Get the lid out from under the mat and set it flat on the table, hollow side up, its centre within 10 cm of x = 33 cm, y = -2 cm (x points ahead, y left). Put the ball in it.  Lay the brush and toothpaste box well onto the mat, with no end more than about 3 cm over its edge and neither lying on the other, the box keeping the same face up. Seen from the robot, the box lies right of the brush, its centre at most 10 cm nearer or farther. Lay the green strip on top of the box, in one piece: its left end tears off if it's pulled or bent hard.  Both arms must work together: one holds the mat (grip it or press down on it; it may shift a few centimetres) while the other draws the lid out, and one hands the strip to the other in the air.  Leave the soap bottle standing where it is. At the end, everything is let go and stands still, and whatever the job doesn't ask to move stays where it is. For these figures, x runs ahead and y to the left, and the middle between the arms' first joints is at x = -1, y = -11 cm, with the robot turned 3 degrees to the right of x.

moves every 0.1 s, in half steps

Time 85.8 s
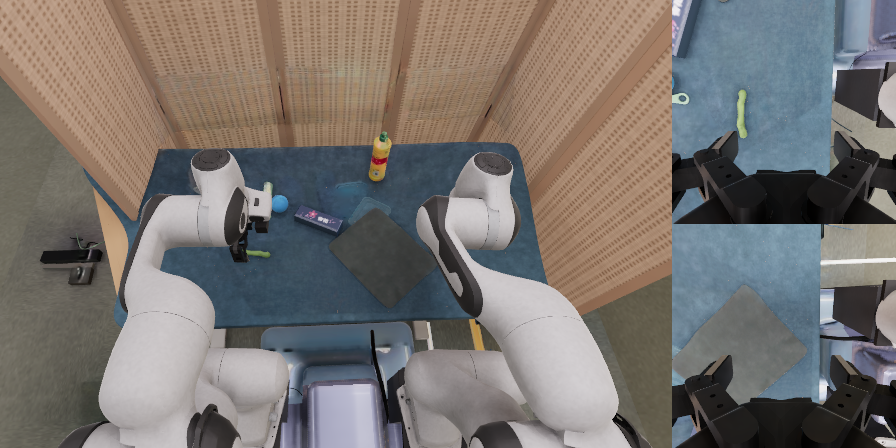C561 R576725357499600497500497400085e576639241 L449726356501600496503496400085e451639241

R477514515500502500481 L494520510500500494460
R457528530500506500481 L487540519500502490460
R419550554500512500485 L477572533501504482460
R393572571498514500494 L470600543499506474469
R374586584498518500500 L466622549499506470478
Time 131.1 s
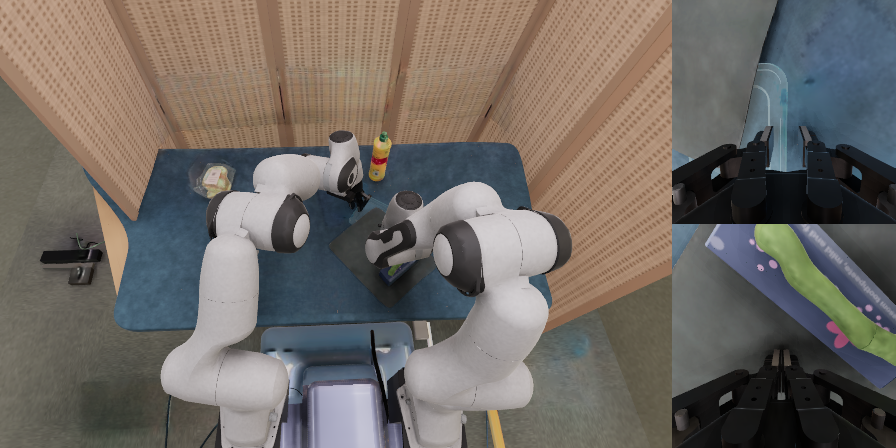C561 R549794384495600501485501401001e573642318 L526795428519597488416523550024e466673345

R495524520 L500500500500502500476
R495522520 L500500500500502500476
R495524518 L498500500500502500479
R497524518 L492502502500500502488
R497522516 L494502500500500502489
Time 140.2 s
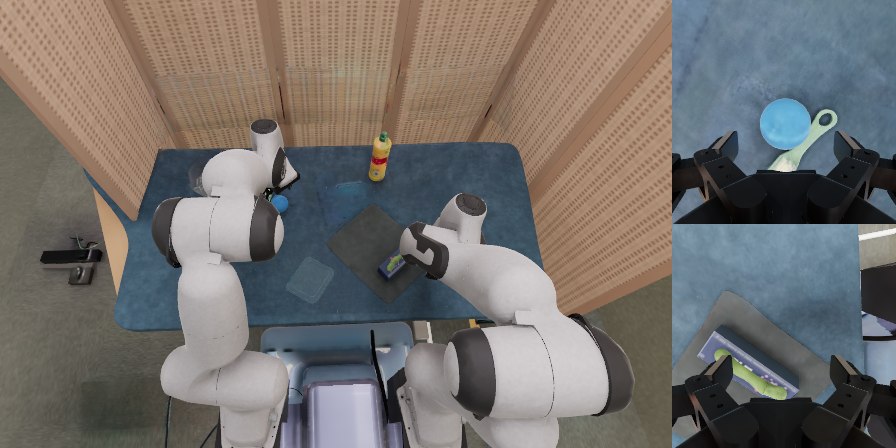C561 R576764363495600501486500401085e570631269 L458777427500600500426500432085e455650328

R500504502 L500498498
R500504502 L500498496
R500504502 L500498498
R498504502 L500498498
R498502502 L500498498
R498502504 L500498498
R500500504 L500498498
R500500504 L500498496
R500498506 L500498498
R500498506 L500498496
R500498506 L500498496
R500498506 L500498496
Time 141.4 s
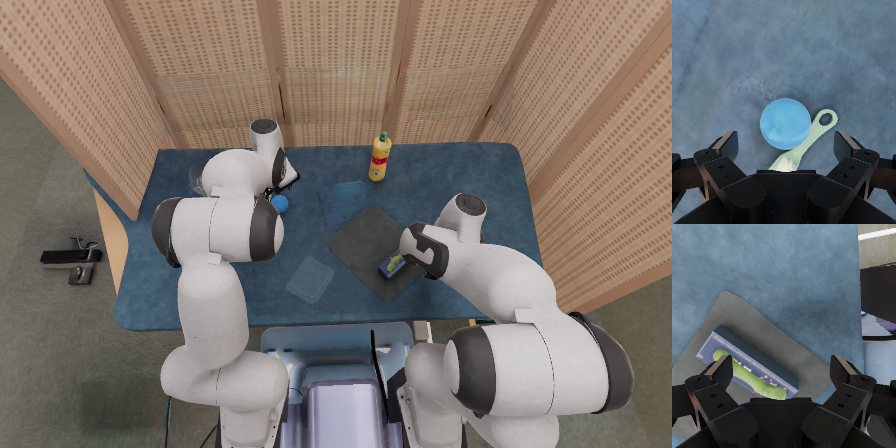C561 R576765363495600501486500401085e570631270 L458777427500600500426500432085e455650328

hold
hold
hold
hold
hold
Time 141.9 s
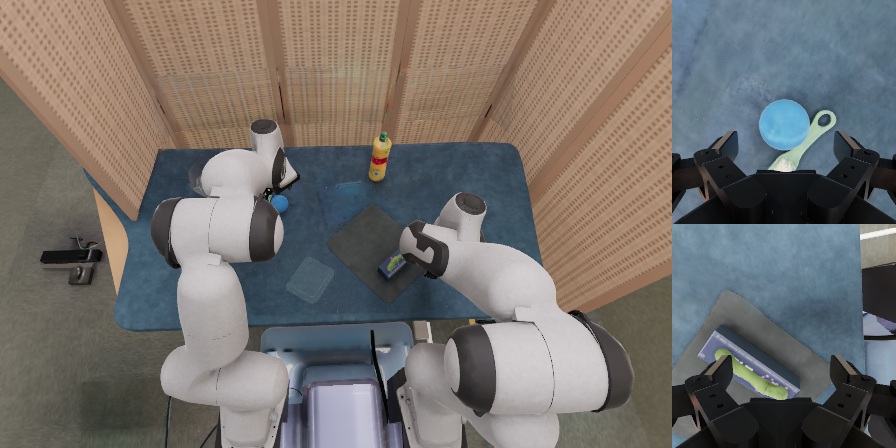C561 R576764364494600501486500401085e570631270 L458776427500600500426500432085e455650328

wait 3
L500514504
L500530504
L500552506
L500574510
L497582514
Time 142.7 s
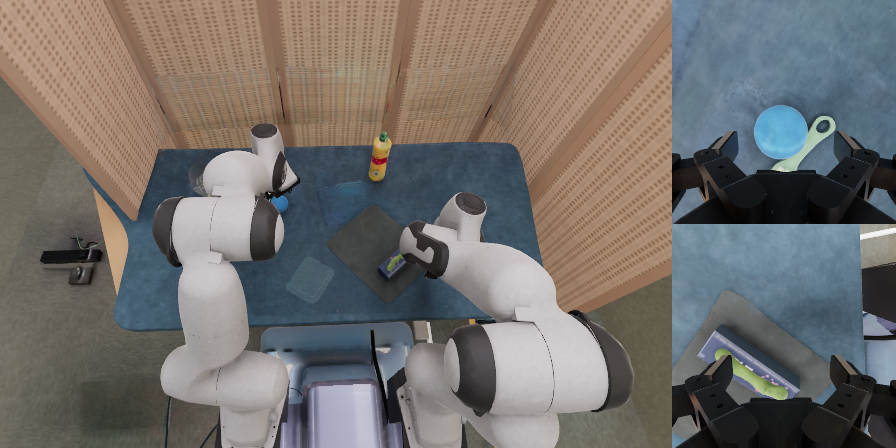C561 R576764364494600501486500401085e570631270 L458780425500600499426499432085e455650329

L497584518
L497570518
L499554520
L499538522
L499526524
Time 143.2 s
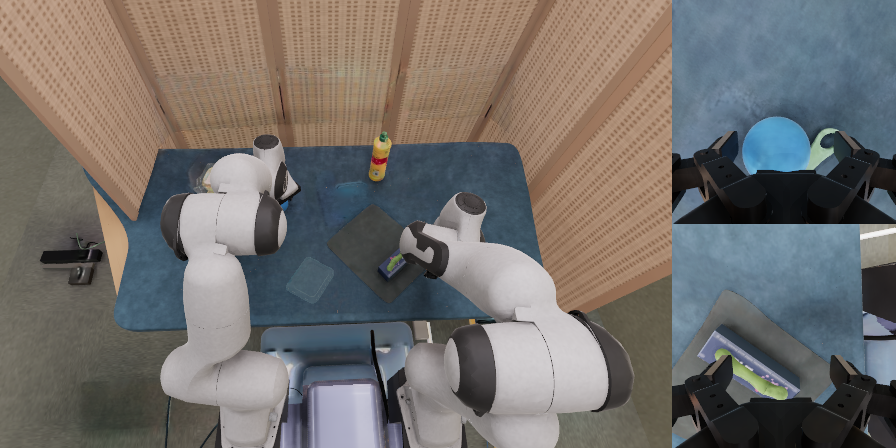C561 R576764364494600501486500401085e570631270 L457790425500600498426499432085e455655333

L499520524
L499516524
L499516524
L501516524
L501516524
L499516520
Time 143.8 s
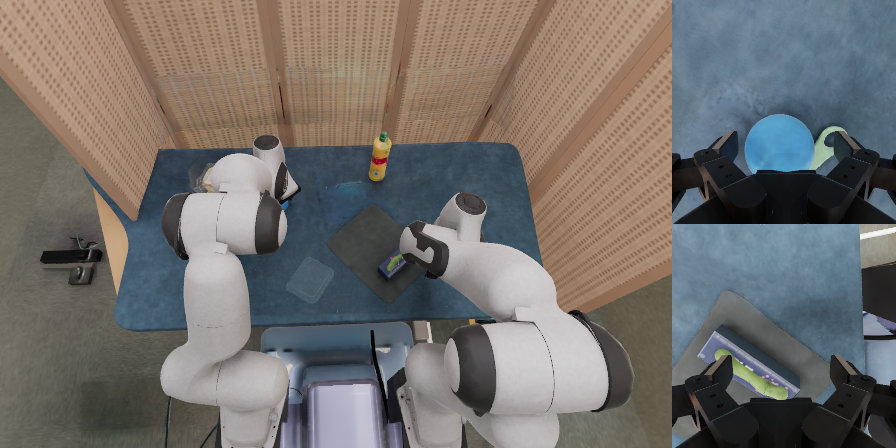C561 R576764364494600501486500401085e570631270 L457791426500600499426499432085e455656334

L499512516
L500508510
L500502504
hold
L500494498
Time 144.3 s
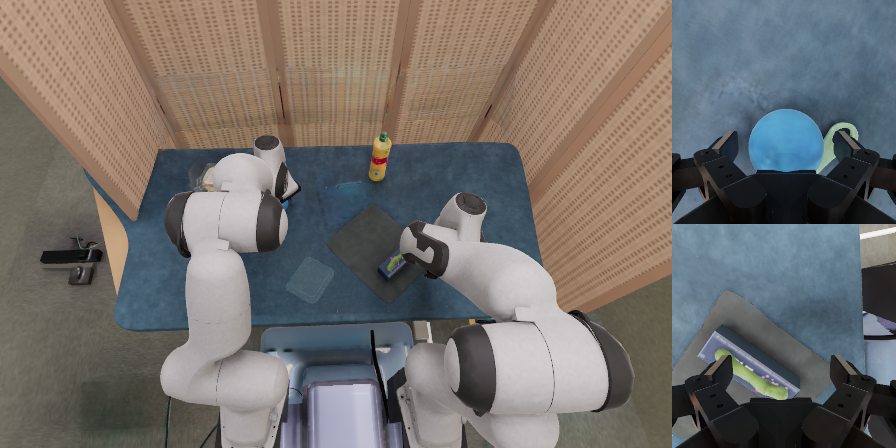C561 R576764364494600501486500401085e570631270 L457793428500600500426500432085e455658336

L500494498
L500496496
L500496496
L500496496
L500496496
L500496496
L500496496
L500496496
L500496496
L500496496
L500498494
L500498494
L500500494
L500500494
L500500494
L500500496
hold
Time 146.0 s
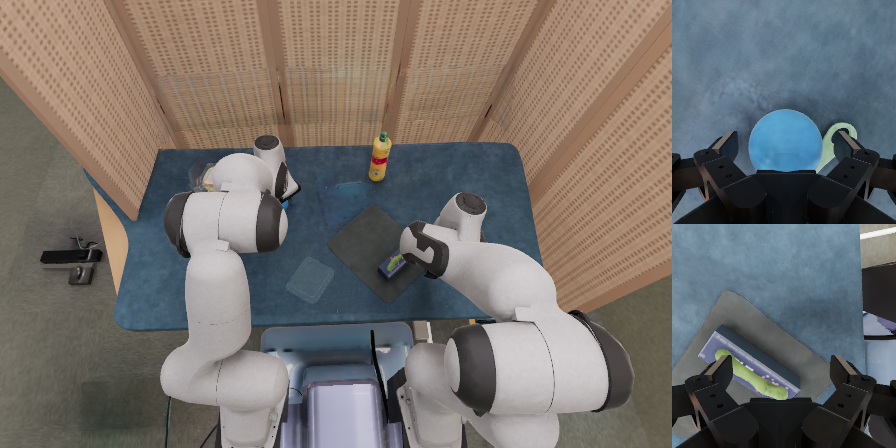C561 R576764364494600501486500401085e570631270 L457793428500600500426500432085e455657336

hold
hold
hold
L500500500500500500460
L500500500500500500460
L500500500500500500460
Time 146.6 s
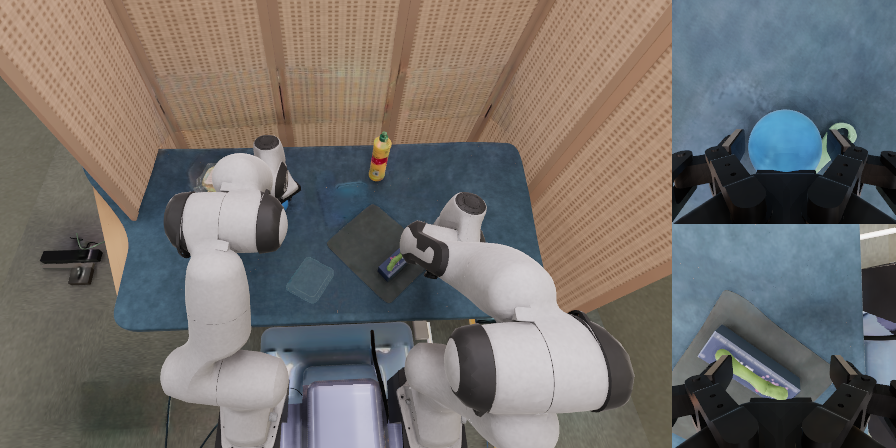C561 R576764364494600501486500401085e570631270 L457793428500600500426500432069e455657336

L500500500500500500460
L500500500500500500460
L500500500500500500460
L500502500498500500460
L500502500498500500460
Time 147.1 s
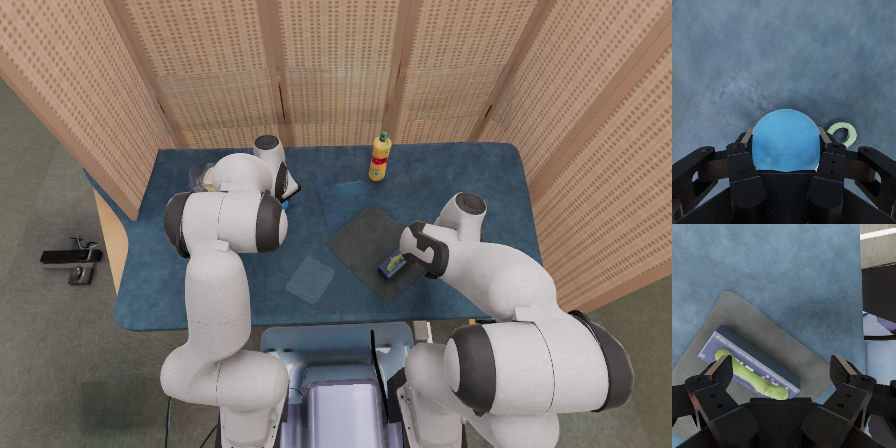C561 R576764364495600501486500401085e570631270 L457792428500600500426500432049e455657335

L500502500498500500460
hold
hold
hold
hold
L502484498
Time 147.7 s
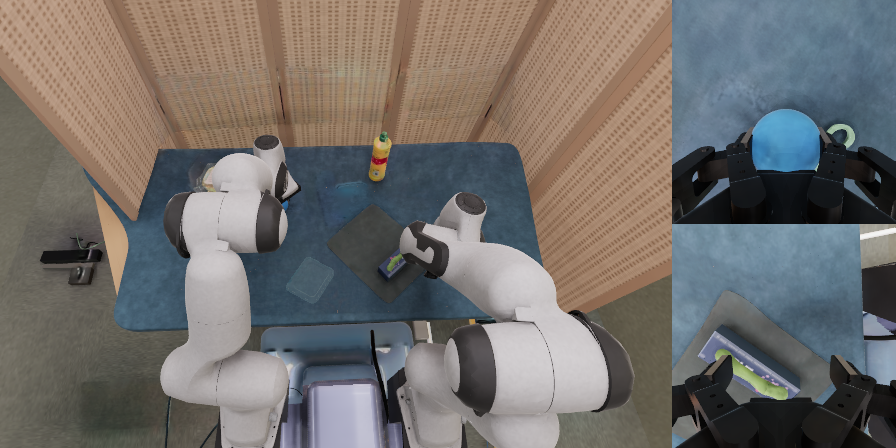C561 R576764364494600501486500401085e570631270 L457793427500600499426499432049e455657335

L504466494
L516452467
L529442441
L547450394
L560462357
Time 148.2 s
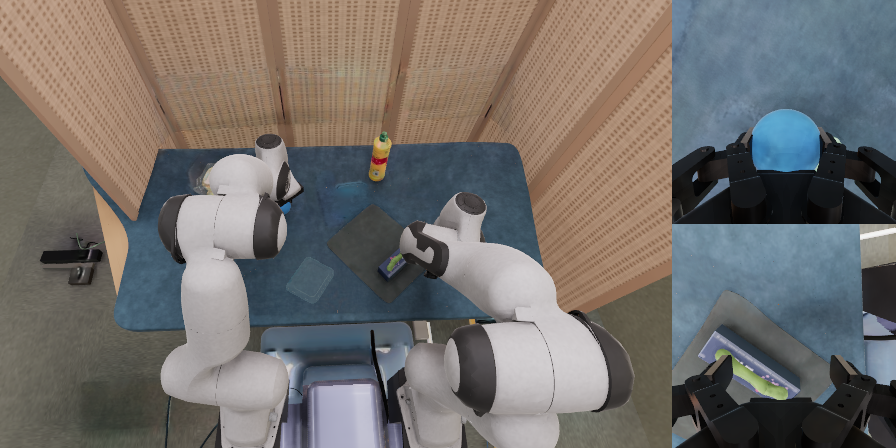C561 R576764364494600501486500401085e570631270 L462787420501600497425499434049e456651329

L570472331
L574480321506496502490
L572482319508494502490
L568480319510494502490
L566478323510496502490
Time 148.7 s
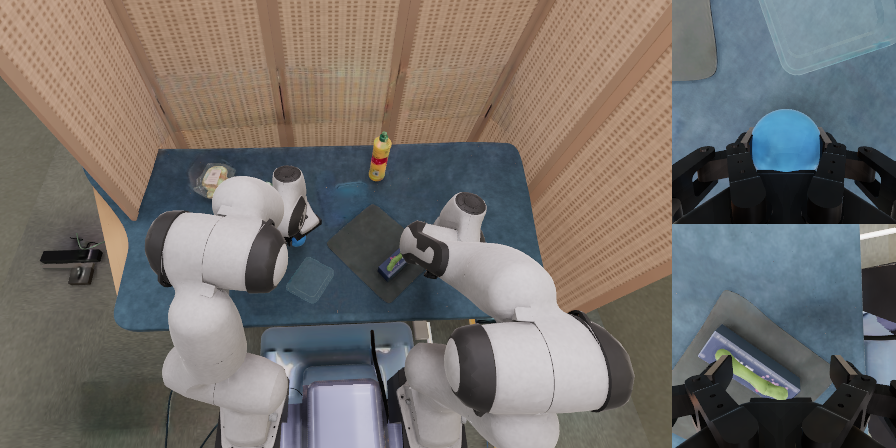C561 R576764364494600501486500401085e570631270 L477785388501600495425497434049e459640312

L564478327512496503490
L555488348512496501490
L548498368512496501490
L532516409512496501490
L520530445510494500490
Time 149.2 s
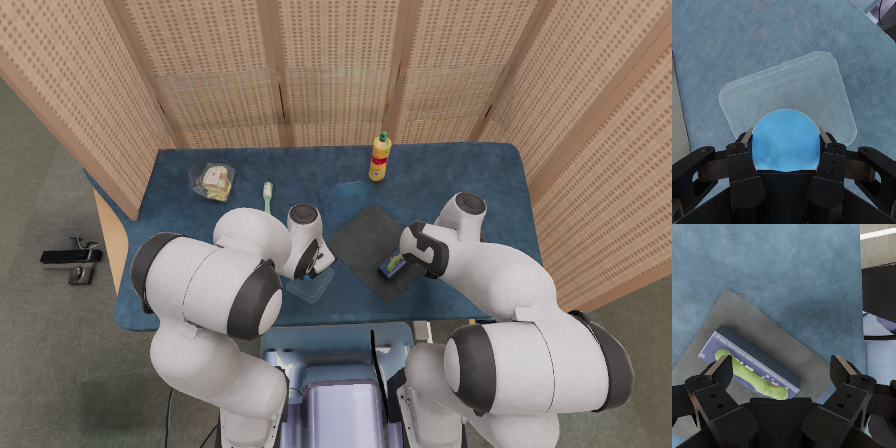C561 R576764364494600501486500401085e570631270 L487786361500600496425497434049e460634298

L509534476510494500490
L504534496508496500490
L506530506508496498490
L508526510506496498490
L506518510506496498490
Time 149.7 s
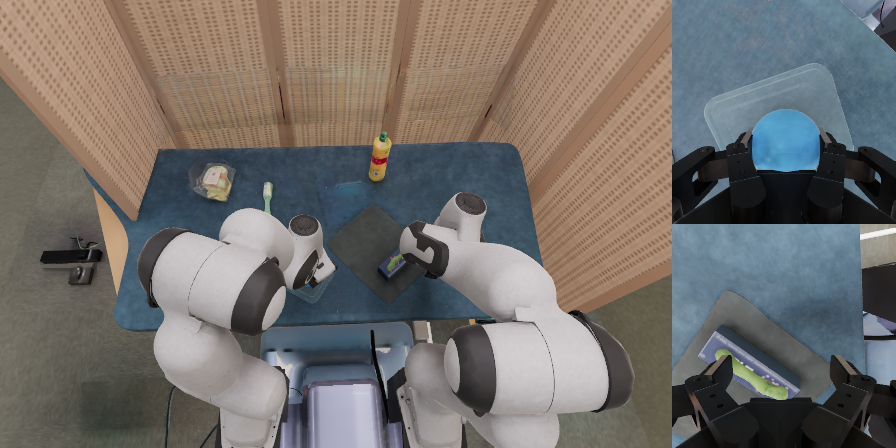C561 R576764364494600501486500401085e570631270 L487790358500600497425498434049e461635299

L506514510506496500490
L507508512508496500490
L507508512508496498490
L507506512508496498490
L505508512506496498490
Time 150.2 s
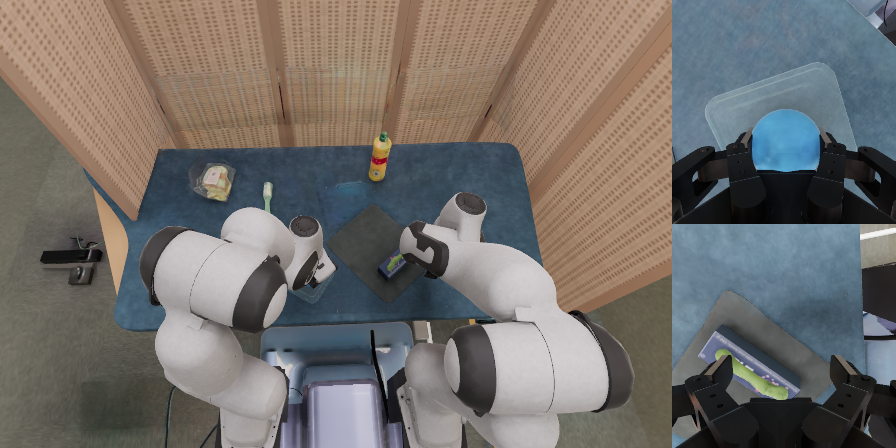C561 R576764364494600501486500401085e570631270 L487790359500600498426499433049e461635300

L504508508
L502506504
L502504502
hold
hold
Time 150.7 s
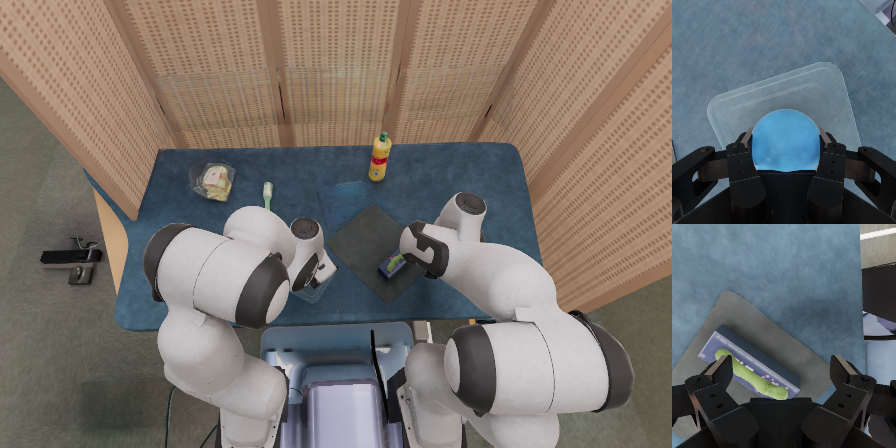C561 R576764364495600501486500401085e570631270 L488792359500600500426500432049e462636302

hold
hold
L500498502500500500536
L500498502500500500536
L500498502500500500536
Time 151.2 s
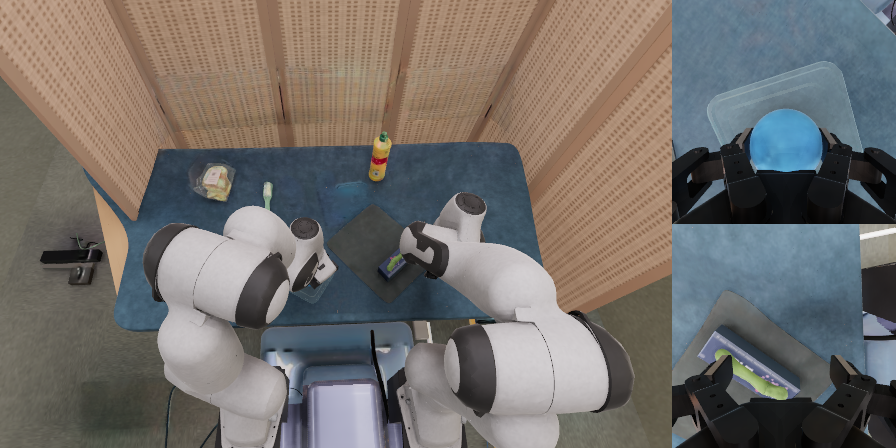C561 R576764364495600501486500401085e570631270 L488792360500600500427500432060e462636302

L500498502500500500529
L500498500500502500521
L502498500500502500512
hold
hold
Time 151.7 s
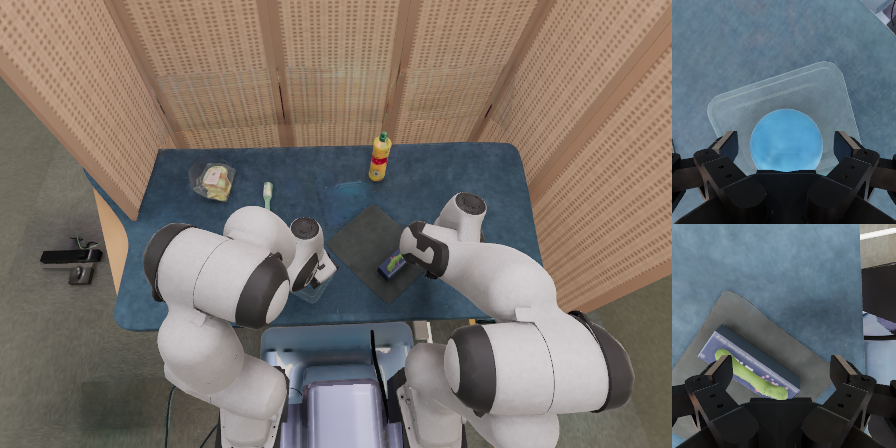C561 R576764364495600501486500401085e570631270 L488791360500600500426500432085e461636301

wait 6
L498480500
L498460500
L496432500
L496408500
L483400517498504500500
L474402535498506500500
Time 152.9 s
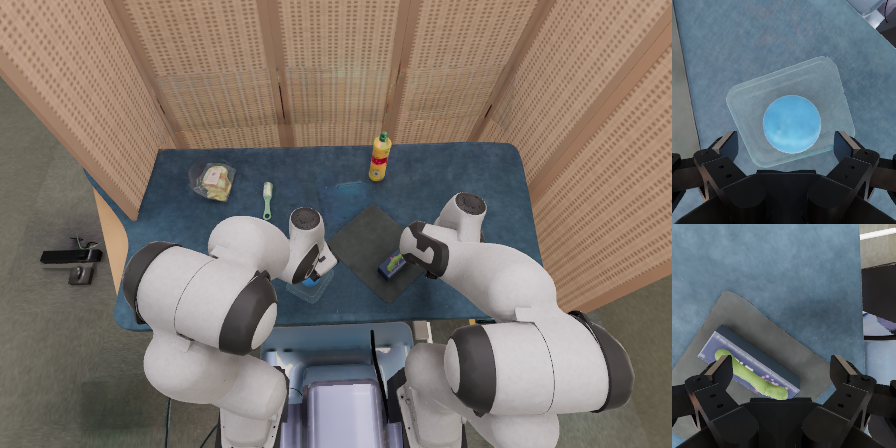C561 R576764364495600501486500401085e570631270 L488780363500600501425500434085e458633292

L453420568498512500460
L434440597498518500460
L421460621496522500460
L414472634494526500467
L416486642494528502476
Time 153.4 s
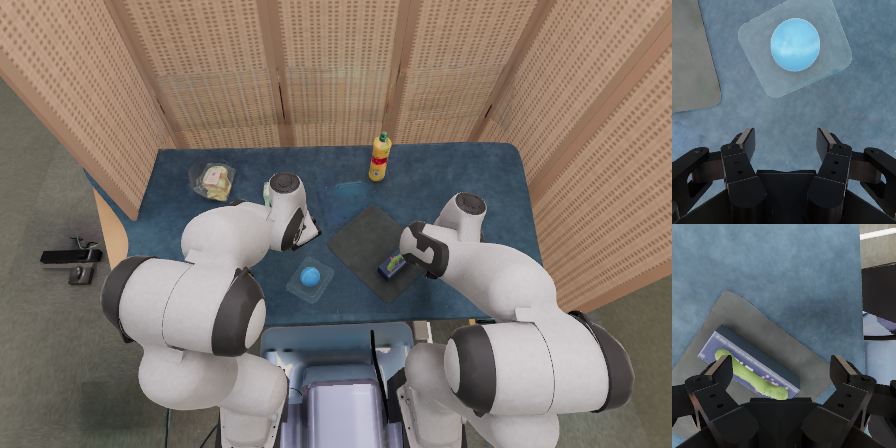C561 R576764364495600501486500401085e570631270 L475767382500600503417502444051e454632291

L419498647492528502485
L425516649492528502493
L427530651492528502500
L431550651490528500500
L431564651490528498500
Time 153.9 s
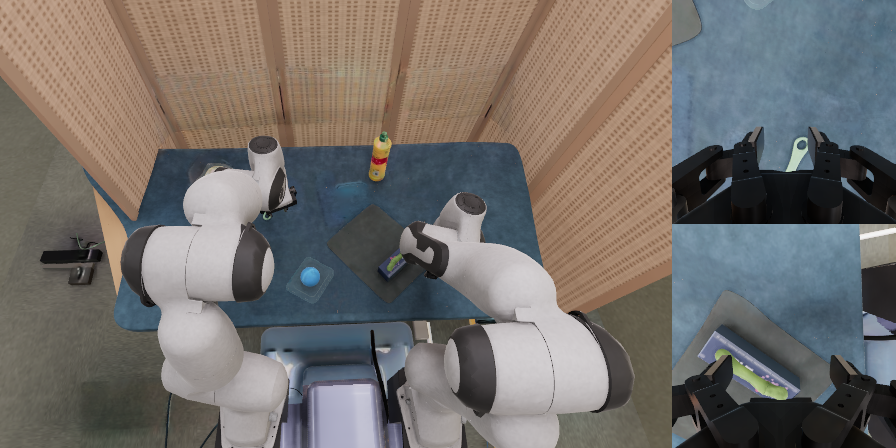C561 R576764364495600501486500401085e570631270 L459767408498600503409500459040e454638309

L433572651490528498500
L431576653492528496500
L439572645492526496500
L446566636494524496500
L465552607494518494500
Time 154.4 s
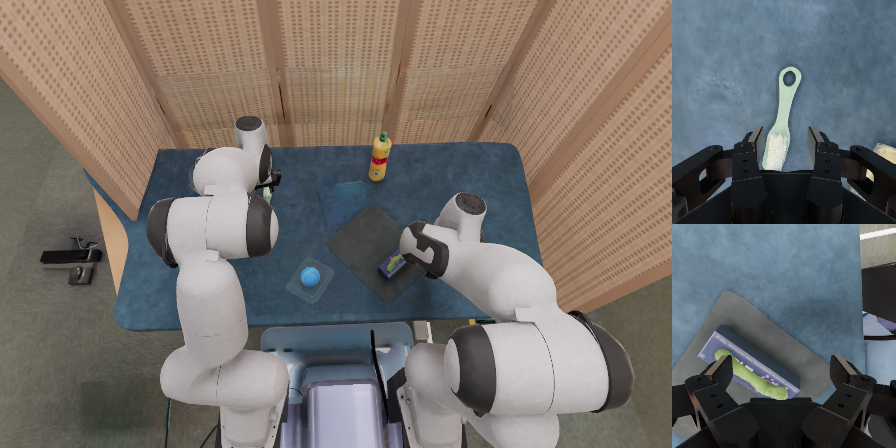C561 R576764364495600501486500401085e570631270 L444777433497600502403497475040e452652330

L482540581494514494500
L500526548494508492500
L509516528494504492500
L513510513496502492500
L512508507496500492500
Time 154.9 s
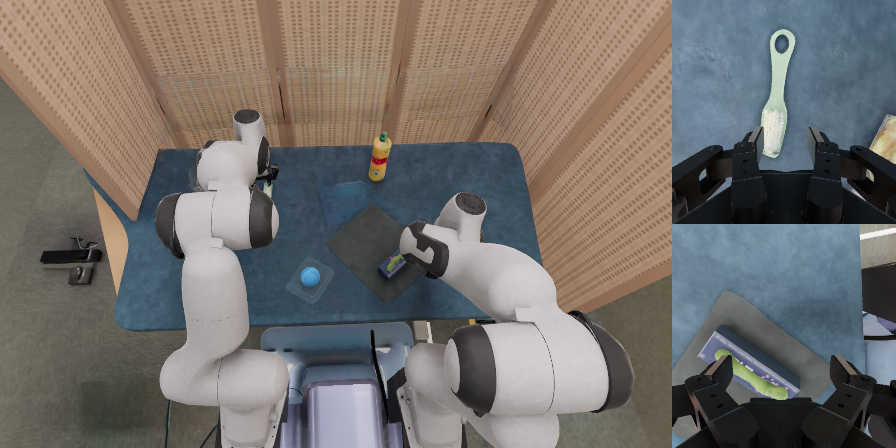C561 R576764364495600501486500401085e570631270 L441780441496600501402497480040e451659337

L512508503496500492500
L510508500496500492500
L508508502496500494500
L504508502
L502504502
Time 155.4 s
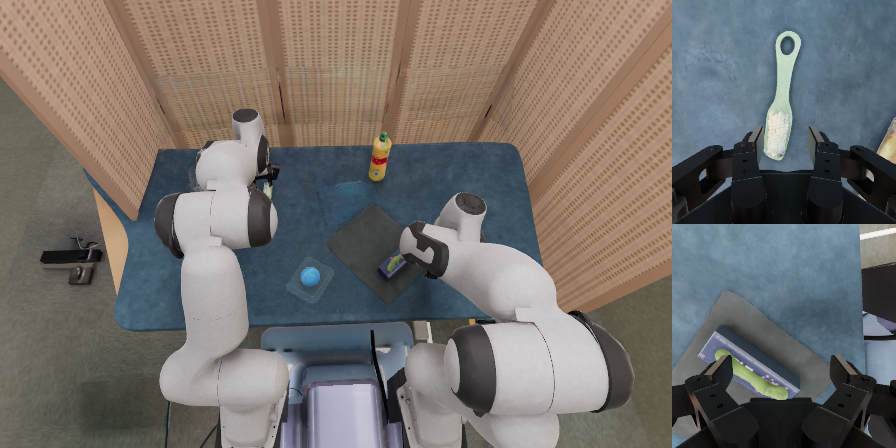C561 R576764364495600501486500401085e570631270 L442781441499600500402499480040e450660338

hold
hold
hold
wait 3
L505498484500504500500
L507498470500510500500
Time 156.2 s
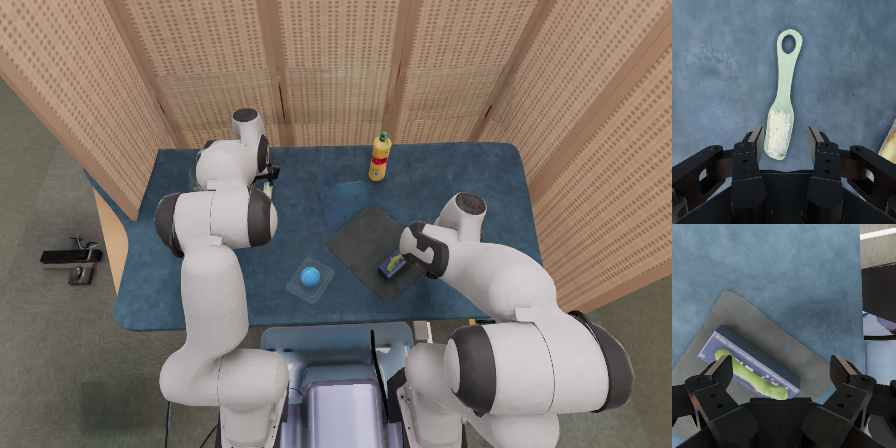C561 R576764364495600501486500401085e570631270 L443781441500600499402500481040e450660338

L512498452500514500500
L515496439500518500500
L511492440502516500500
L508488448504512502500
L502488464506508502500
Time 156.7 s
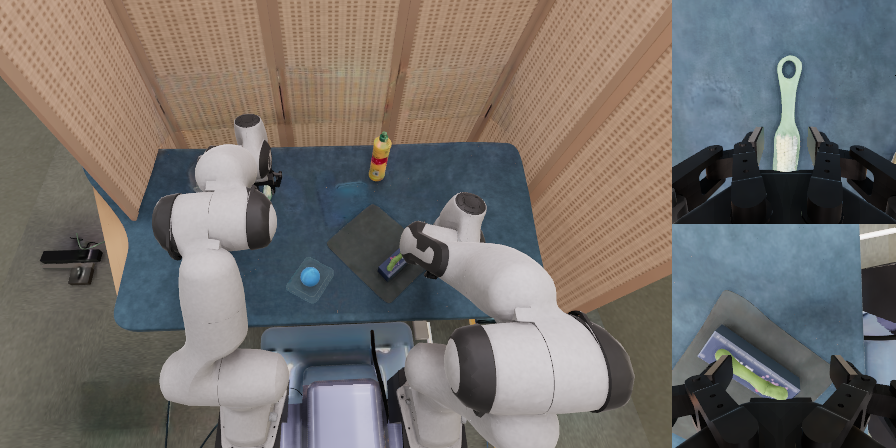C561 R576764364495600501486500401085e570631270 L445782435501600497401501489040e450657336

L499488474506506502500
L497490482506504502500
L497492486506502502500
L497494488508502502500
L496494490508502502500
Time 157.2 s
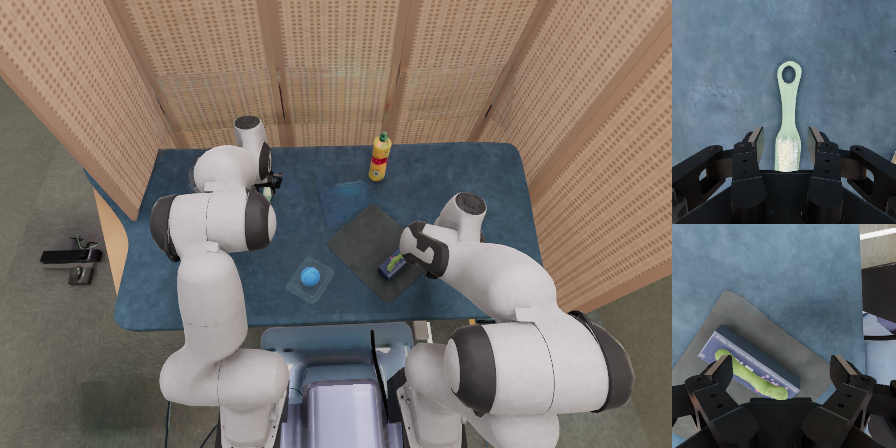C561 R576764364495600501486500401085e570631270 L446782433501600498400501491040e450656334

L497494488
L497496488
L496496492
hold
hold
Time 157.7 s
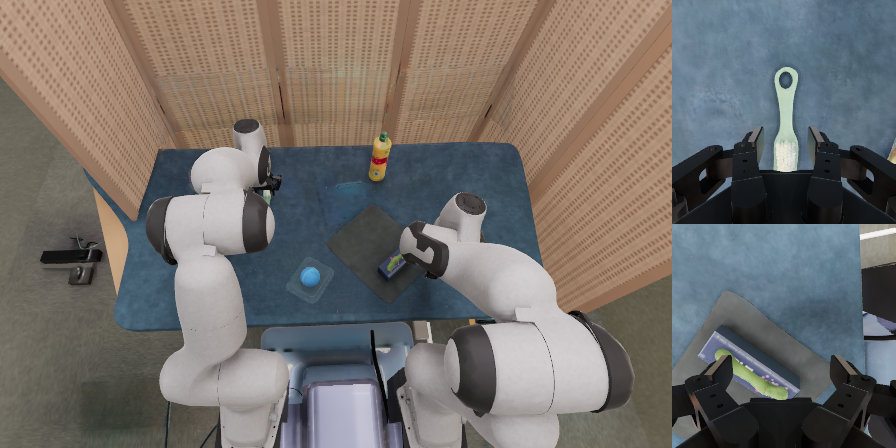C561 R576764364495600501486500401085e570631270 L445781431500600500400500492040e450654332

L500502504
L500504504
L500504504
L500504504
L500504504
L500504504
L500504504
L500504504
L500504504
L500504504
L500504504
L500502506
L500500506
L500500506
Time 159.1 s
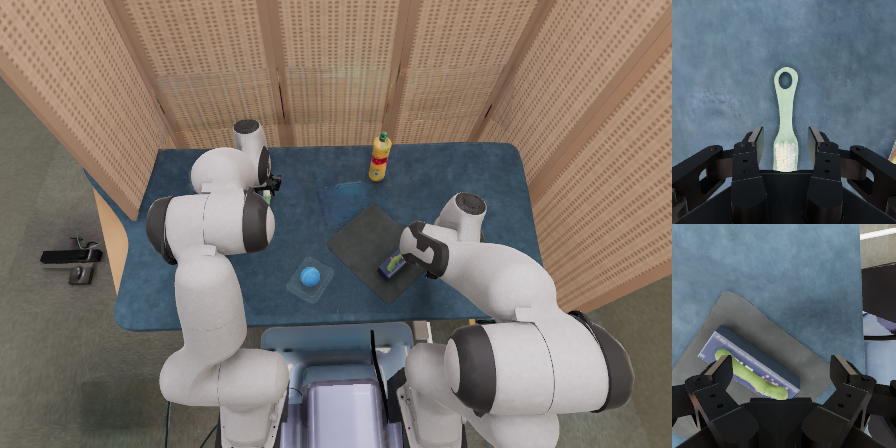C561 R576764364495600501486500401085e570631270 L445781431500600500400500492040e450654332

L500500504
hold
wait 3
L500512498
L500526498
L500546498
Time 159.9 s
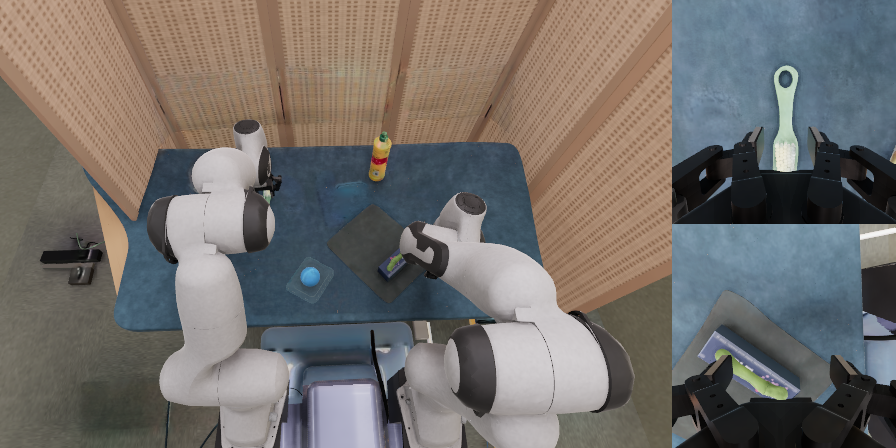C561 R576764364495600501486500401085e570631270 L445783432500600500400500492040e450655333

L500562498
L500564498500498500500
L500560498
L502546500
L502530504
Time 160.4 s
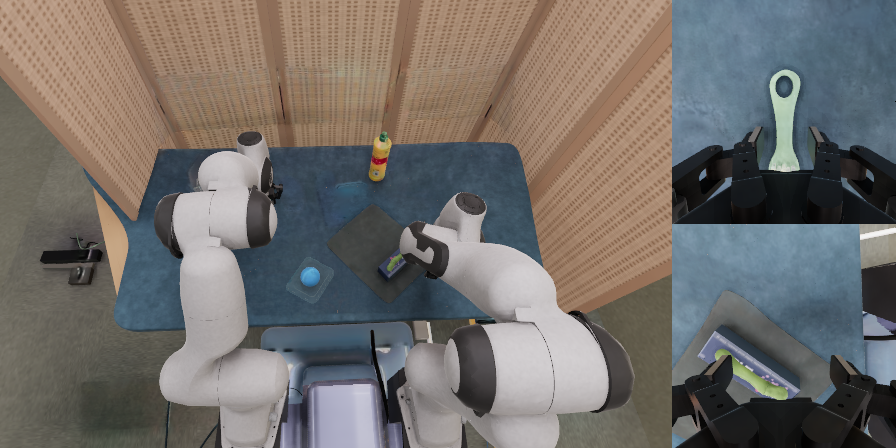C561 R576764364495600501486500401085e570631270 L445794431500600499400500491040e450659338

L502516506
L502508506
L502502504
hold
hold
hold
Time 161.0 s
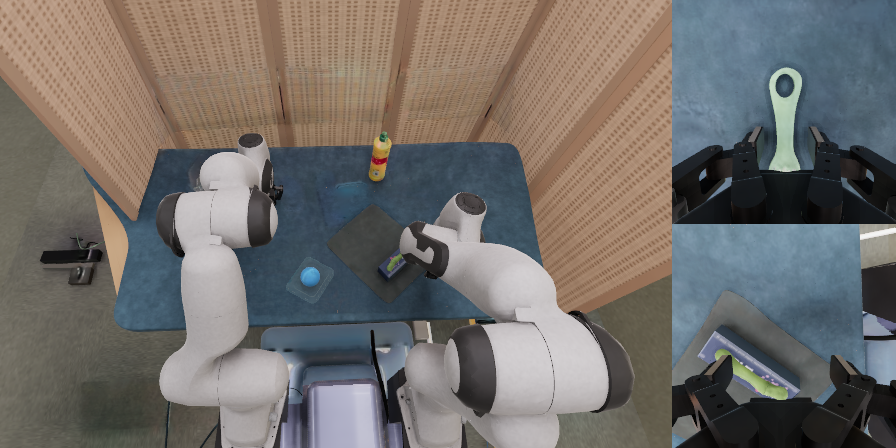C561 R576764364495600501486500401085e570631270 L445795431500600499400500491040e450661339

L502500502500500500460
L502500502500500500460
L500500500500500500463
L500502500500500500472
L500502500500500500481
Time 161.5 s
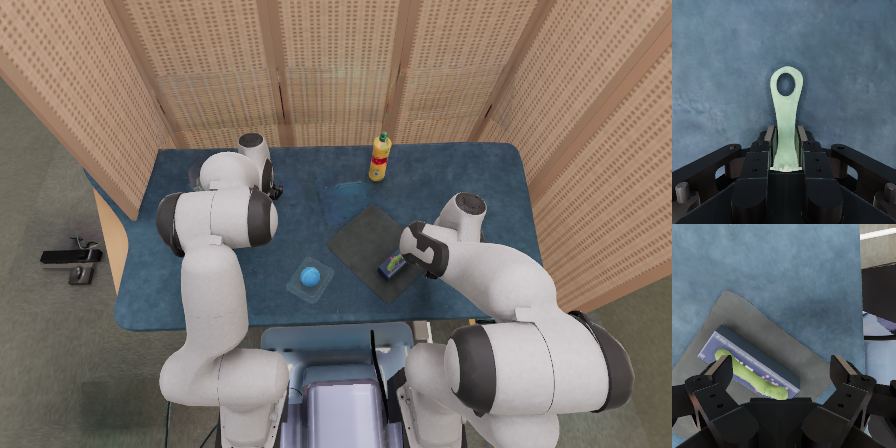C561 R576764364495600501486500401085e570631270 L445795431500600499400500491018e450661339

L500502500500500500482
L500502500500500500482
L500502500500500500482
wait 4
L500482498
L502464498
L518442491500504500490
L537422480500510500490
L576420455498520500490
L607426429496530500490
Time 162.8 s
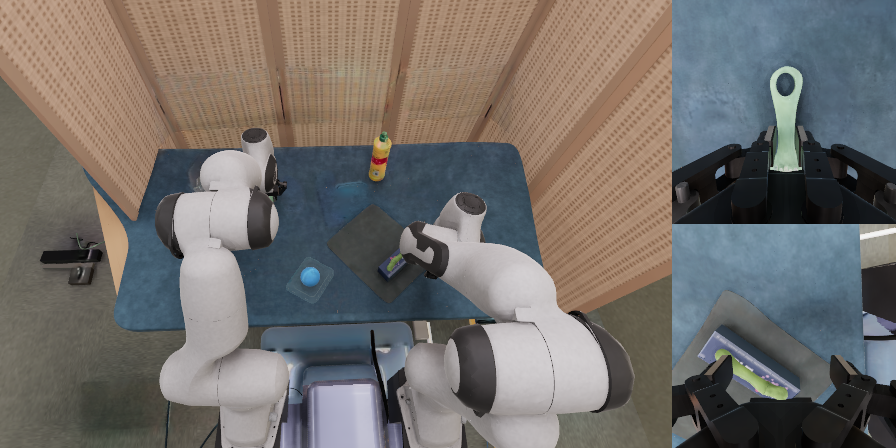C561 R576764364495600501486500401085e570631270 L451789433501600502400501495018e452658336

L634442404494540502490
L647454390494546502490
L649460385496550504490
L643462388498550504490
L639462392500550504490
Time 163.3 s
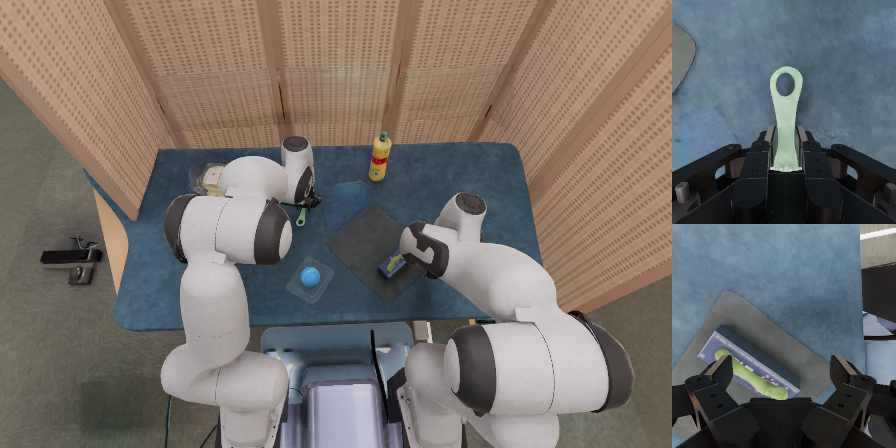C561 R576764364495600501486500401085e570631270 L483784418501600499402501521018e460650328

L635464398500550502490
L633470400502552502490
L630476404502552502490
L630488406502552502490
L628498410502550502490
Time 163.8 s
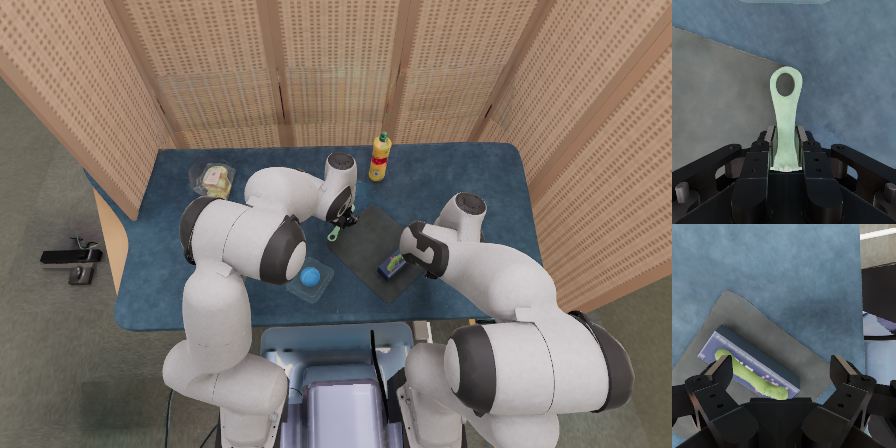C561 R576764364495600501486500401085e570631270 L513782402501600499412502548018e467647322

L612512421502546502490
L593524432502540502490
L558540455502530502490
L529552473502522502490
L505552488502514502490
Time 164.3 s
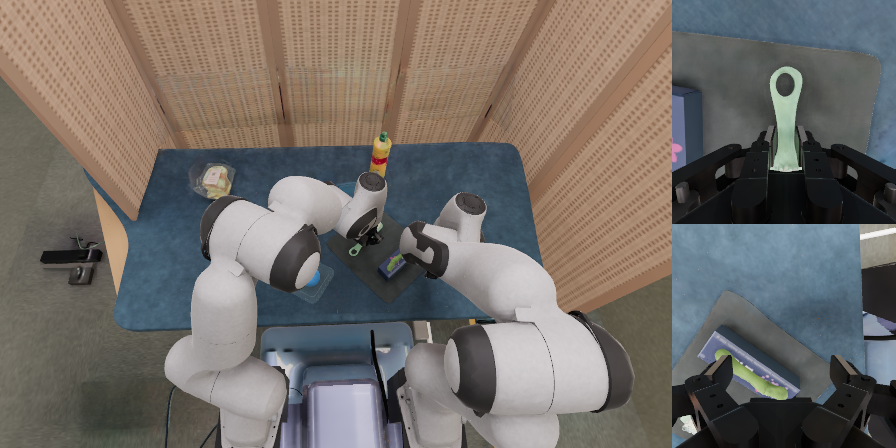C561 R576764364495600501486500401085e570631270 L530788391501600499423501564018e473649322

L494546498502508502490
L490530502502506502490
L490516504502504504490
L492504504502504504490
L492504504
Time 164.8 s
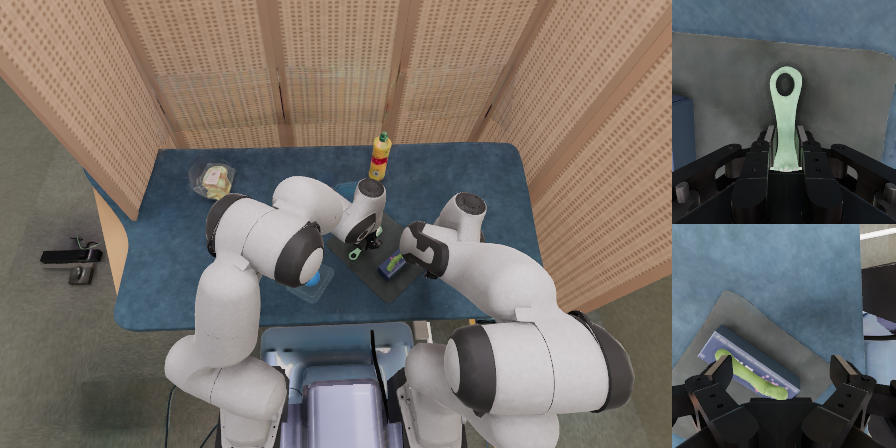C561 R576764364495600501486500401085e570631270 L530793390501600499424502565018e474652325

L492504504
L492504504
L492504504
L492504504
L492502504
L492502504
L492502504
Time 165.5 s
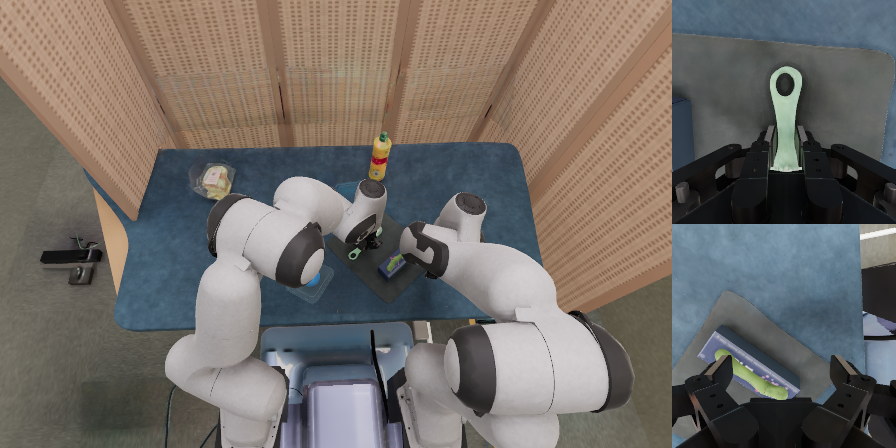C561 R576764364495600501486500401085e570631270 L530793391501600500425501566018e475652325

L492502504
L492502504500502502524
L492502504500502502524
L492502502500502502524
L496500502500502500517
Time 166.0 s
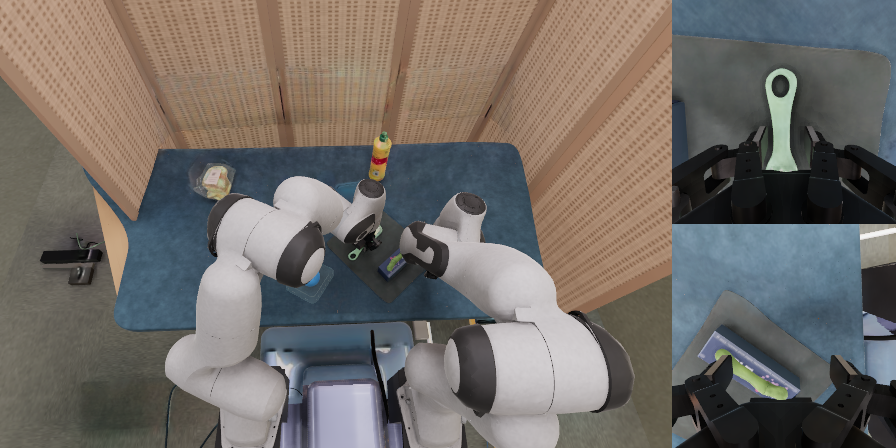C561 R576764364495600501486500401085e570631270 L529794391500600500425500566038e475652325

L502498498500502500508
L504494498
L504494498
L502496498
L500496498
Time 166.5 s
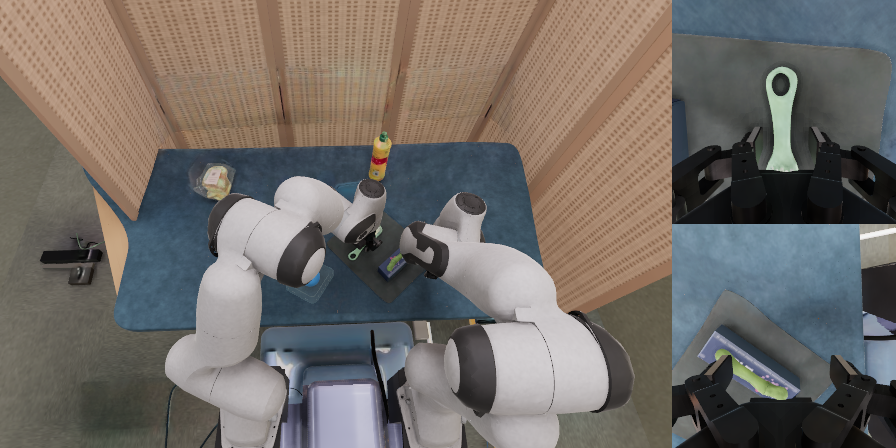C561 R576764364495600501486500401085e570631270 L529794391500600500425500566042e475652325

L498496498
L498496498
L498498498
L498480498
L498464498
L494432498500498500540
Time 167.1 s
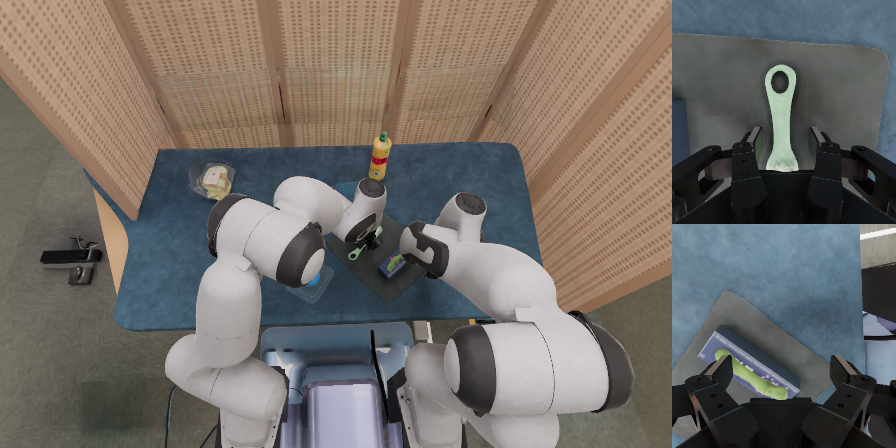C561 R576764364495600501486500401085e570631270 L530793392500600500426500567042e475652325

L490406494498498500540
L478378489496498500540
L469362485496498500532
L461362482496498500524
L457368476496498502516
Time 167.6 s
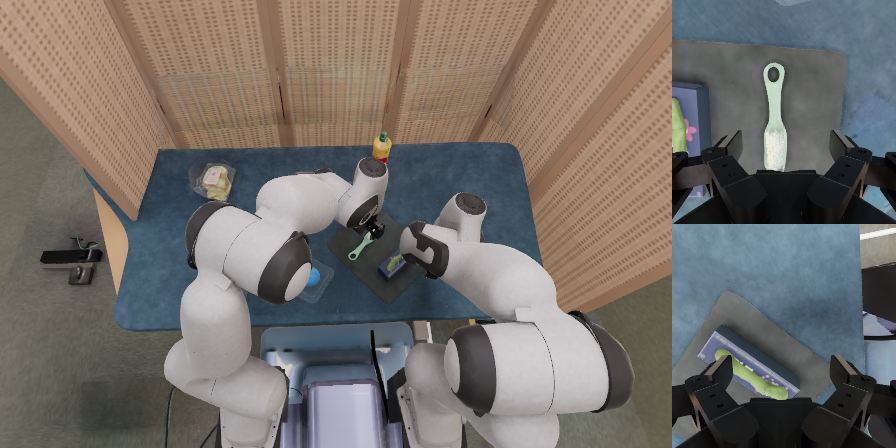C561 R576764364495600501486500401085e570631270 L528773394500600501426499567078e470644315

L461400472496498502507
L467430471
L477466471
L485490471
L489502473494500498500
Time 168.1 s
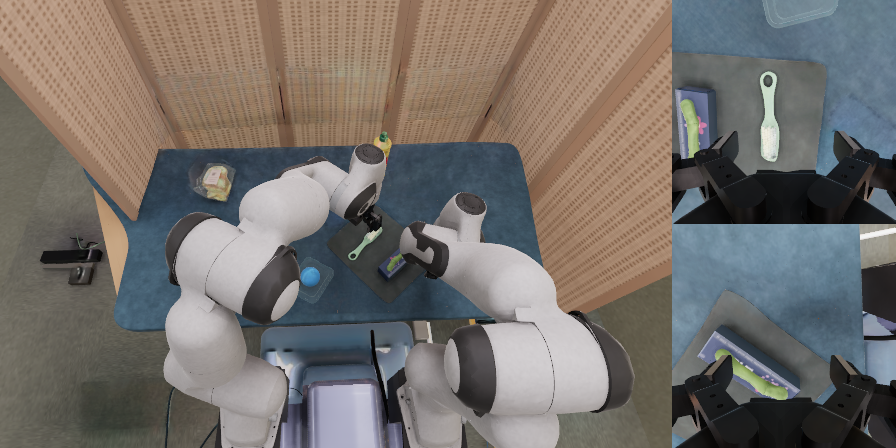C561 R576764364495600501486500401085e570631270 L524759393499600502426498567085e466638306

L491504476494500498500
L493500480
L493498484
L493496486
L494496490
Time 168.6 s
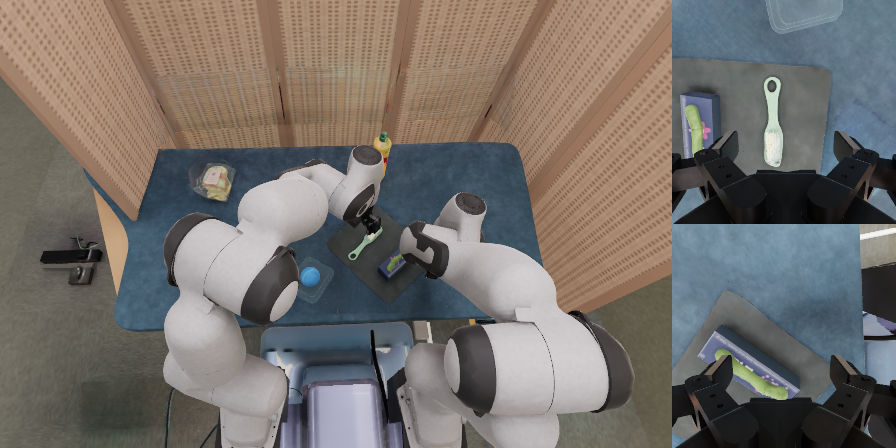C561 R576764364495600501486500401085e570631270 L523760391500600500426500567085e466638306

L496496492
L498498496
hold
hold
hold
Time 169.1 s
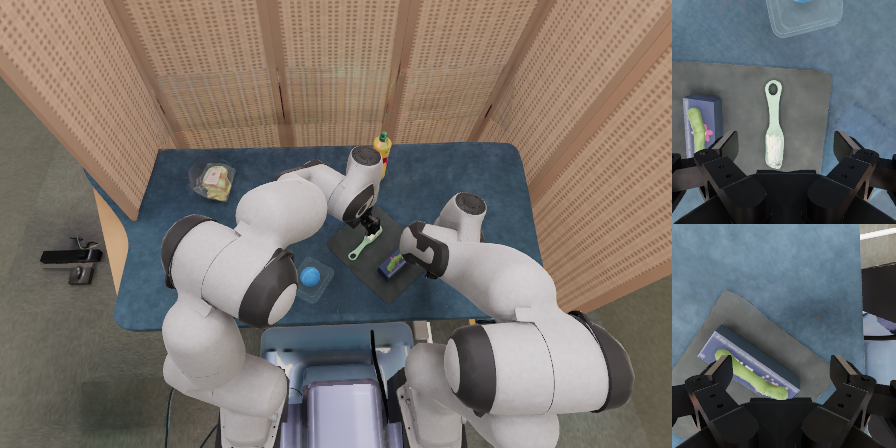C561 R576764364495600501486500401085e570631270 L523759390500600500425500567085e465637305

hold
hold
hold
hold
hold
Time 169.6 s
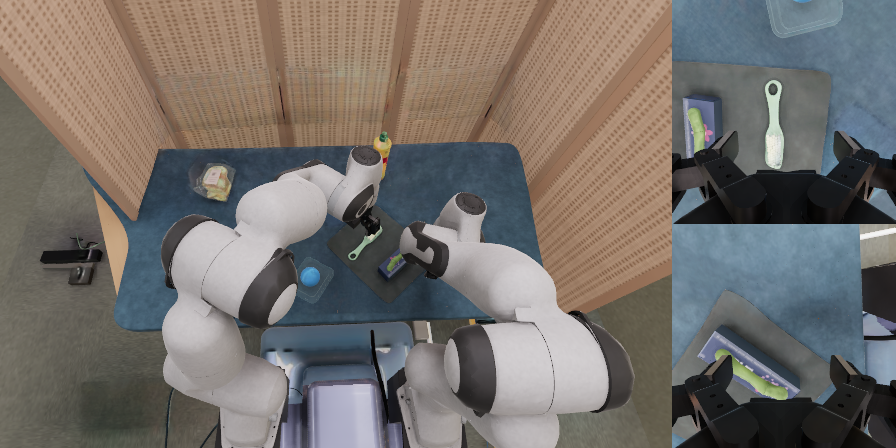C561 R576764364495600501486500401085e570631270 L523759390500600500425500567085e465637305

hold
hold
hold
hold
hold
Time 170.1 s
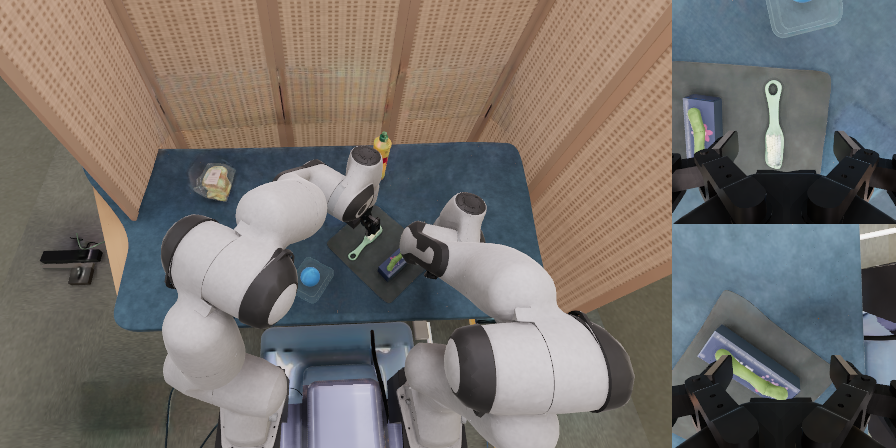C561 R576764364495600501486500401085e570631270 L523759390500600500425500567085e465637305

done
